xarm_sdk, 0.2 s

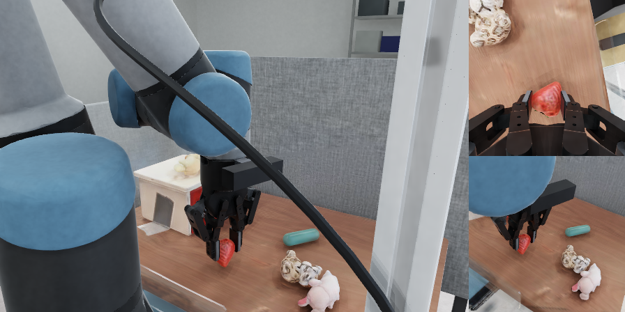R 263 15 44, -1 1 -100, -95 30 1, 34. Camera -158 -280 354, 80 52 -30, 55 -84 0
arm.set_servo_cartesian([262.6, 14.8, 43.6, 179.5, 0.1, -107.7])
arm.set_gripper_position(342)

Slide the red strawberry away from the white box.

arm.set_servo_cartesian([250.5, 14.3, 38.1, 179.6, 0.0, -107.8])
arm.set_gripper_position(57)
